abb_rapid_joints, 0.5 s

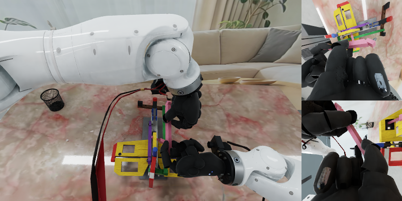R joints -75 -22 37 -115 -121 24 -51, 317 -65 269, 61 60 -52, 28 -77 -57, 10, tips 7 -146 184, 14 -153 177, -26 -133 97, -14 -131 88, 7 -125 77. L joints -8 -81 5 -86 0 -29 -60, 369 -69 301, -4 58 -82, 30 -77 -56, 12, tips -34 140 189, -30 145 181, -41 124 94, -31 126 85, -12 122 85. Camera 96 -12 689, 68 -1 -73, 0 -100 1
T_ROB_R: MoveAbsJ [-75.4,-21.8,37.3,-114.5,-121.2,24.5,-51.4], vmax, fine, tool0;
T_ROB_R: g_MoveTo 10.4;
T_ROB_R: Set_thumb [7.3,-145.7,183.6];
T_ROB_R: Set_index [13.8,-153.5,177.4];
T_ROB_R: Set_middle [-26.1,-133.2,96.6];
T_ROB_R: Set_ring [-13.6,-130.6,87.8];
T_ROB_R: Set_little [7.4,-125.0,77.0];
T_ROB_L: MoveAbsJ [-8.0,-81.4,4.8,-85.6,-0.1,-29.1,-60.3], vmax, fine, tool0;
T_ROB_L: g_MoveTo 11.6;
T_ROB_L: Set_thumb [-34.3,139.7,188.6];
T_ROB_L: Set_index [-30.5,144.6,180.5];
T_ROB_L: Set_middle [-40.7,123.7,93.6];
T_ROB_L: Set_ring [-30.6,125.6,85.2];
T_ROB_L: Set_little [-12.0,122.4,84.7];

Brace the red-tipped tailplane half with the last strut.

T_ROB_R: g_MoveTo 20.8;
T_ROB_R: Set_thumb [7.1,-145.7,183.7];
T_ROB_R: Set_index [13.7,-153.7,177.6];
T_ROB_R: Set_ring [-13.7,-130.7,87.8];
T_ROB_L: MoveAbsJ [-7.8,-81.6,4.9,-85.3,-0.1,-28.9,-60.5], vmax, fine, tool0;
T_ROB_L: g_MoveTo 0.0;
T_ROB_L: Set_thumb [-34.4,139.6,188.6];
T_ROB_L: Set_index [-30.6,144.8,180.6];
T_ROB_L: Set_ring [-30.7,125.8,85.1];
T_ROB_L: Set_little [-12.0,122.5,84.7];
